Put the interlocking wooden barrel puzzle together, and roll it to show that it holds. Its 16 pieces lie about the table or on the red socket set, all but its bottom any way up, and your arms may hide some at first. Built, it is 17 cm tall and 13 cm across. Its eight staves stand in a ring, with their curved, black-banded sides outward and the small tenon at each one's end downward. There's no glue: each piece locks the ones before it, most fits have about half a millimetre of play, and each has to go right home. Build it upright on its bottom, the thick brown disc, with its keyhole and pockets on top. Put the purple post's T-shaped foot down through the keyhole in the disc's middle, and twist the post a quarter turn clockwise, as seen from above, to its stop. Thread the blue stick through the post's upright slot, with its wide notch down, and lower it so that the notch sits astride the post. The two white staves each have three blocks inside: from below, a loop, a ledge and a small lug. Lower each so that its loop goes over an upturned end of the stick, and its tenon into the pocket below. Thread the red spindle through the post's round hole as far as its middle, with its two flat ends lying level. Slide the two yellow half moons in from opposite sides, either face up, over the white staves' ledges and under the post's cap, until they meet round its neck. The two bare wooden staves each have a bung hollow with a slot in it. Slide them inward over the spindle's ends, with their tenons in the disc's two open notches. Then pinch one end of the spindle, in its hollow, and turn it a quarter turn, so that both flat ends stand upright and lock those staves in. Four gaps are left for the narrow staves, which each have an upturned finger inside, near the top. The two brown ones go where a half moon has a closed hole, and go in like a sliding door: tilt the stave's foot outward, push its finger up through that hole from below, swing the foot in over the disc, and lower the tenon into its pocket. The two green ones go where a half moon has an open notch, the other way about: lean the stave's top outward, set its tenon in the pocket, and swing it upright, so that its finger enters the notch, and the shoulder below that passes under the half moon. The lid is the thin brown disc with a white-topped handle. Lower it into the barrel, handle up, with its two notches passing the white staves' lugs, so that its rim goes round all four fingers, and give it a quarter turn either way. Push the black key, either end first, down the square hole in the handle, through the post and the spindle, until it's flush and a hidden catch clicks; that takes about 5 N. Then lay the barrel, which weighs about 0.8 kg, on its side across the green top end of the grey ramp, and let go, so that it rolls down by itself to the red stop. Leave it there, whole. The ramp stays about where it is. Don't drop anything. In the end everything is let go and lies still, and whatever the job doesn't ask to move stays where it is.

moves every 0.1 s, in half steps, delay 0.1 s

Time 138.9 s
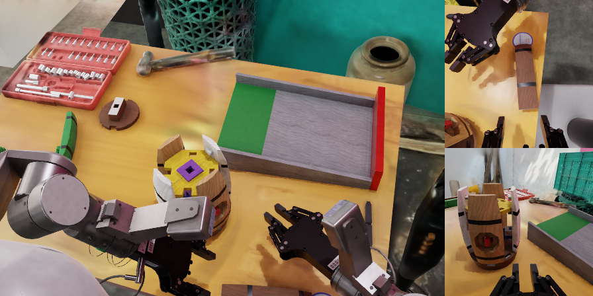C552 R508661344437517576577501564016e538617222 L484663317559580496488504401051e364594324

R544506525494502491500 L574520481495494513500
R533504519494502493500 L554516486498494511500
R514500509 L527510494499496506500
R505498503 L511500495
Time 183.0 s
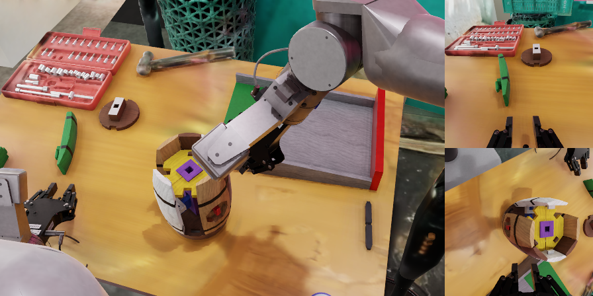C552 R495636349456589515445461574018e569548279 L409673369504533594600504495028e344607291

R530522469494570546500 L478506530498478492500e522528479
R528524469493564541500 L486506511499486496500
R524522470492556537500e518540408 L497502503
R515516476494540528500e509530432
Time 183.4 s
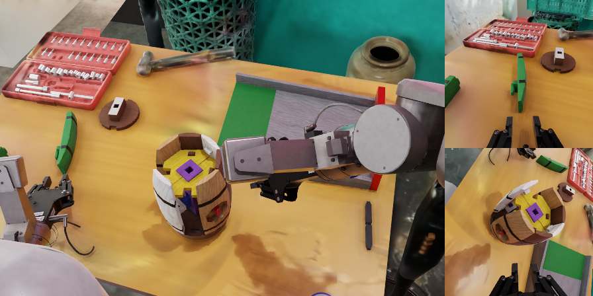C552 R501640344443571540506454589018e577557257 L405674374492534594600499508028e348612288

R514514480496530519500
R504506489498516511500 Le500506484
R501504494 Le500506484
L498504498
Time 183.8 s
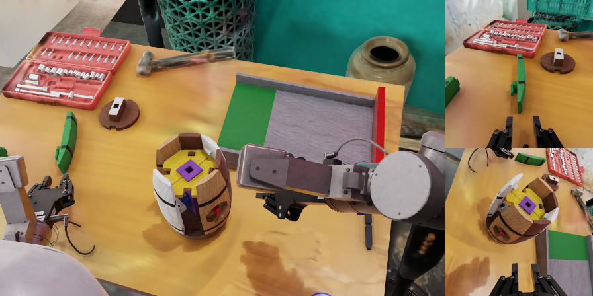C552 R503641342442567547521457588018e578560250 L405674374492534594600499509028e348612287

hold
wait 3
L499508525
L496516548
L494510546
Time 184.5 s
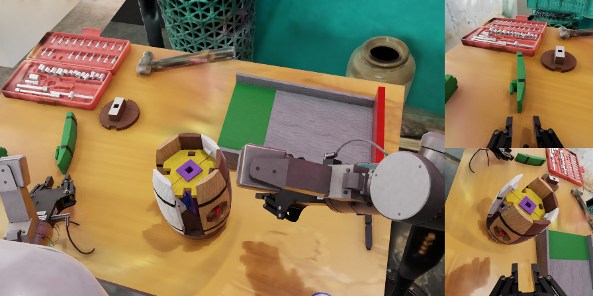C552 R503641342442567547522457588018e578560250 L405676377493534594600499508028e349613287

L496504530
L500504518e507508492
L498504519e506508490
L495508515
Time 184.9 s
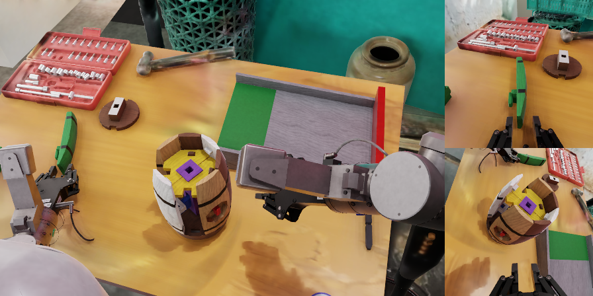C552 R502641342442567547522457588018e578560250 L405677383492533594600499508028e351614289

L495506515
L499504515
L499502515
L500500508500500500473
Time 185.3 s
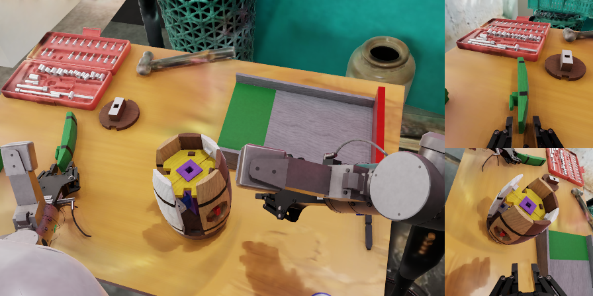C552 R502641342442567547522457588018e578560250 L404679385492534594600499509028e352615289

L498498502500500500473
L500498502500500500485
L500498502500500500490
L500498502500500500490
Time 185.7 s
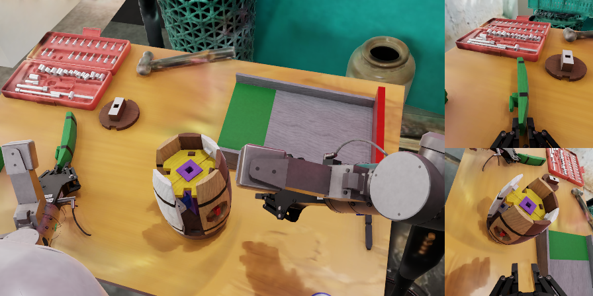C552 R502641342442567547522457588018e578560249 L404679386492534594600499509011e352615289

L500498502500500500490
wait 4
R491506488505506503500 L500488500
R485512477510514506500 L500478500
R473526453515524511500 L498462500
R464534440520532514500 L498450502
R456542424518534516500 L508436500496510511490
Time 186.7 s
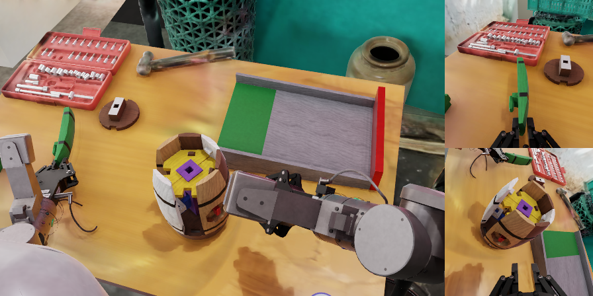C552 R499644337449555566540447575018e578563248 L404672386492534594600500509011e349612290

R454542424518532518500 L518426498493520524490
R450544423517530519500 L531432493488538546490e459458509
R450548423516530517500e471606554 L543446488481552564490e460452515
R453546428514526515500e462618531 L534454486482556567490
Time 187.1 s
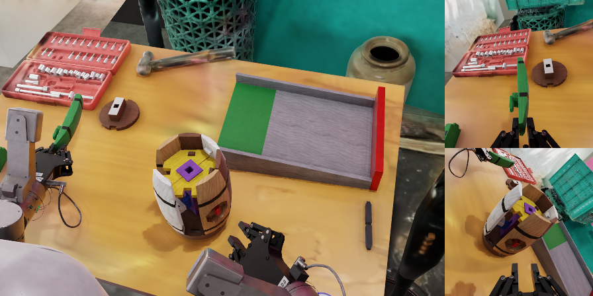C552 R492649327461537584562442554018e576572253 L409662384501542591596526486011e343605292

R459542435512526516500 L528456490485558569490
R467532454510518510500 L522468489487558571490
R472524467508512507500 L523472493491560568490
R488512484503506503500e486534466 L521478491490562566490
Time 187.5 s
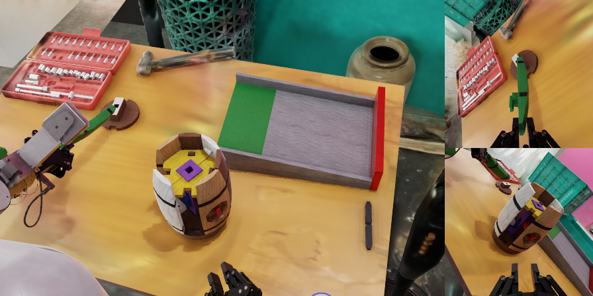C552 R486655316474525593574444536018e568592258 L416655381514557581556563446011e337593299

R492506493e501512457 L518476490490564566490
R508504500 L524468487490566564490
L527462484489566562490
L534454476491572561490
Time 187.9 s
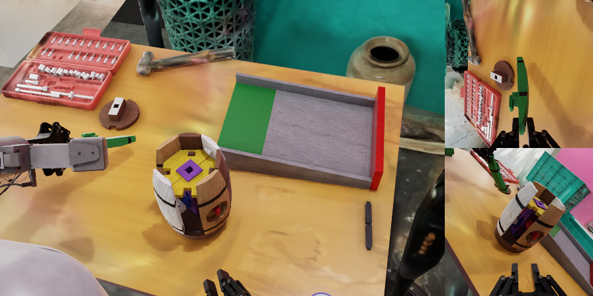C552 R485656315475525593576445535018e567595253 L421652377519573566492568427011e337576311

Re501502475 L542448470492576563490
Re501504469 L555446469491578561490
R505502497 L568446473492576555490e570420558
L579450470491576551490e584436557
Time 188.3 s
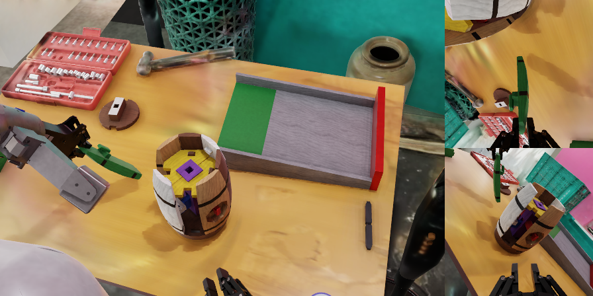C552 R485656315475525594575444535018e567595250 L430644368515587548429543445011e346556324

L592456461488578548490
L581468470494560536490
Re500504480 L565482479497540523490
Re499504476 L544504486497520513490
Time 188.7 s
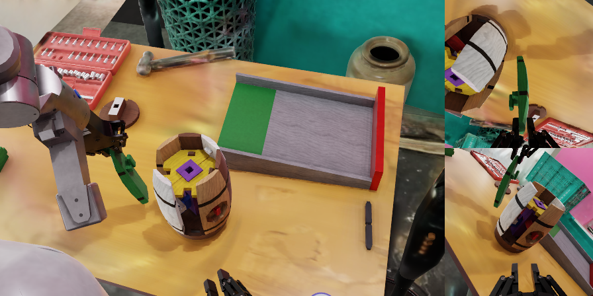C552 R485656315474525594575444535018e567595249 L446638360507593535402513485011e364545334

R502502500 L530516497500506502490e546484512
R500502500 L516520500e532484505
L507514503
L505506503
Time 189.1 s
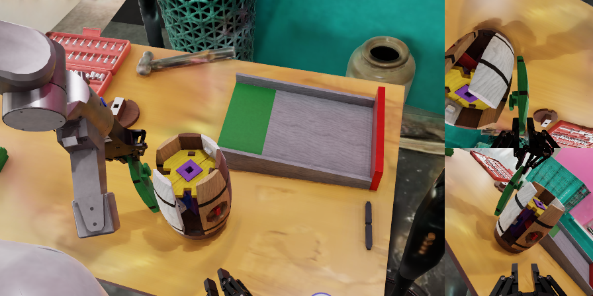C552 R485656315475525594575444535018e567596246 L452640359507594534401510490011e373542336

Re499502488
Re499502488
hold
hold
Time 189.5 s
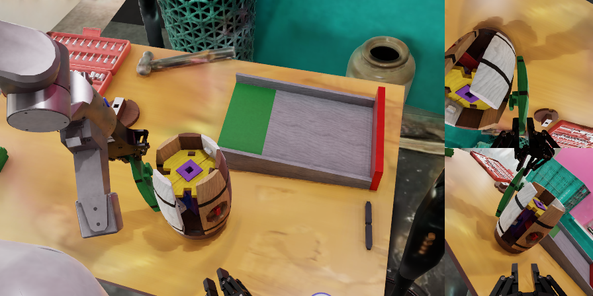C552 R485656315475525594575444535018e567596245 L452640359506594534401510490011e374542336

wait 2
L502502502
L504502501500500502490
L506500501
L508500500
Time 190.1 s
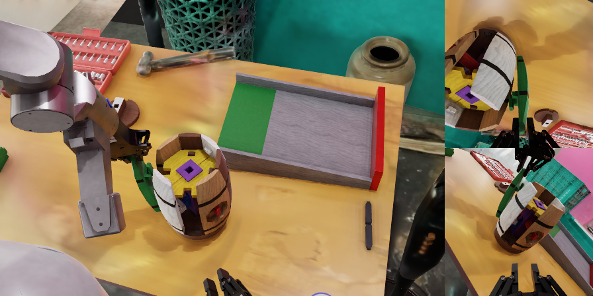C552 R485656315475525594575444535018e567596245 L453641359506594534401510490011e375542337

L510500498e518484500
L509500494e518480500
L506498501502504502490
L506498501
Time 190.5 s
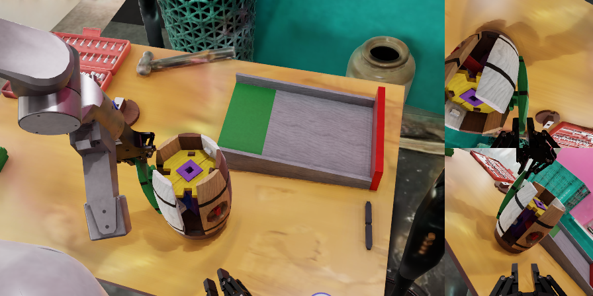C552 R485656315475525594575444535018e567596245 L455641358506594534401509490011e378541337

L507498503502510500490
L509498502502516500490
L507500503502516500490
L505498503502516500490
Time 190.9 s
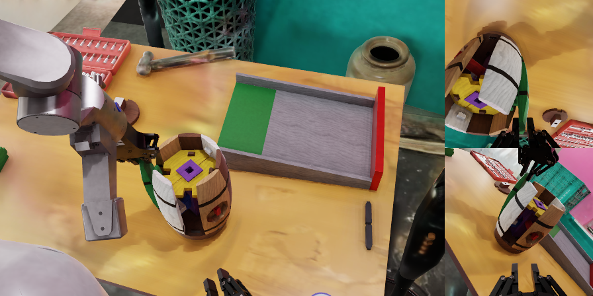C552 R485656315475525594575444535018e567596245 L457642358509593535400510500011e378540337

L505498503502512500490
L505498503502506500490
L502500502
hold
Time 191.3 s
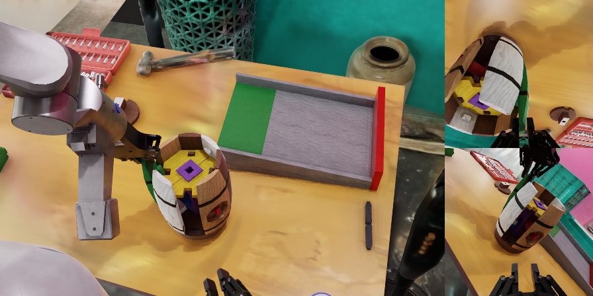C552 R485656315475525594575444535018e567596245 L458642359511593535401510505011e378540337

L502502500
L500504500
L500508500
L500512500500500502490
L502508502
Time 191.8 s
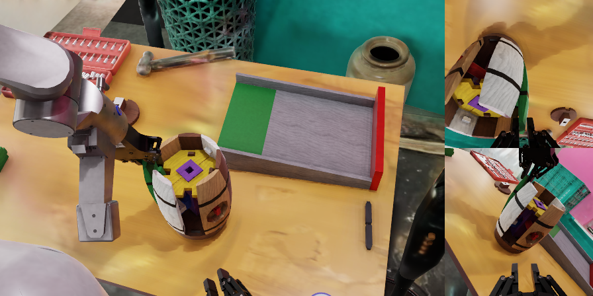C552 R485656315475525594575444535018e567596245 L458643359511593535401510506011e378540337

hold
L500500500
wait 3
L504500499501500504490
L508500498502500508490
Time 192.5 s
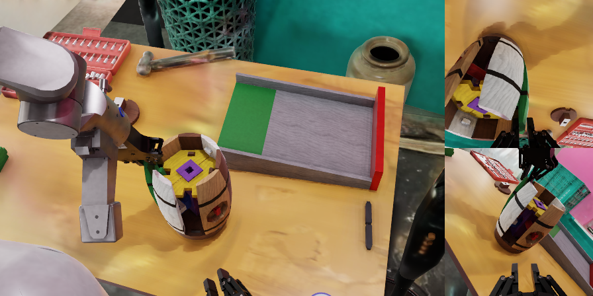C552 R485656315475525594575444535018e567596245 L458643359510593535401509506011e380540337

L510500500502500510490
L510500500502500510490
L512500499500500510490
L513500501500500510490
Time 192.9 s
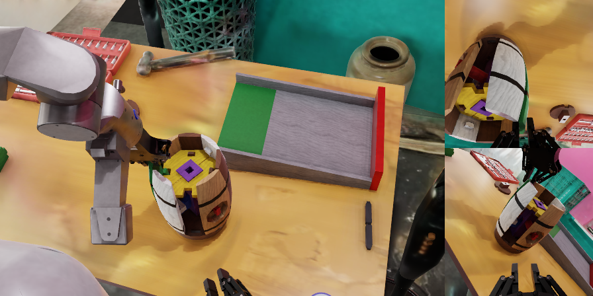C552 R485656315475525594575444535018e567596245 L460643358504593536400502506011e386540338

L508498500e526488498
Le512488497
hold
hold
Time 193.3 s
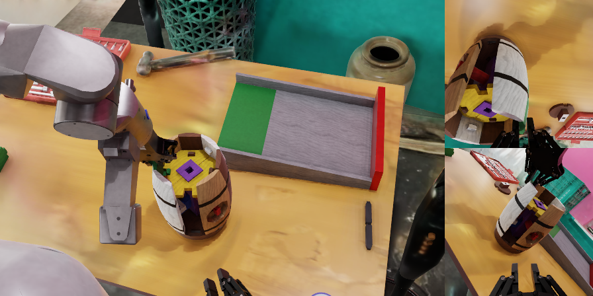C552 R485656315475525594575444535018e567596245 L461643358501593536400499506011e390539338

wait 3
L500500500500500500514
L500500500500500500507
hold
hold
